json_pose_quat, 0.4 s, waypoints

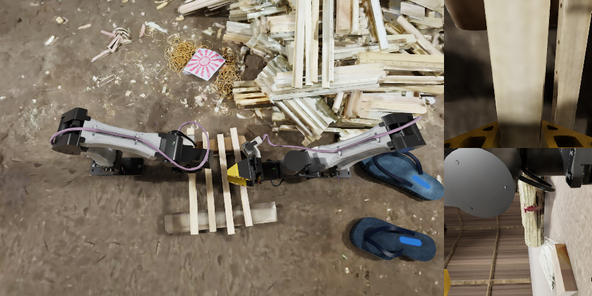R -75 -32 251, -13 99 -2, 0 -2 -100, 94. L -18 102 105, 5 -13 -99, 9 -99 13, 24. Camera -221 -3 1031, 28 0 -96, 1 -100 0
{"right": {"position": [-0.075, -0.032, 0.251], "rotation": [0.700, -0.711, -0.048, 0.048], "gripper": 0.094}, "left": {"position": [-0.018, 0.102, 0.105], "rotation": [0.065, 0.997, 0.045, 0.020], "gripper": 0.024}}

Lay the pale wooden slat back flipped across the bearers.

{"right": {"rotation": [0.697, -0.714, -0.048, 0.046]}, "left": {"position": [-0.015, 0.090, 0.149], "rotation": [0.252, 0.966, 0.053, 0.034], "gripper": 0.012}}
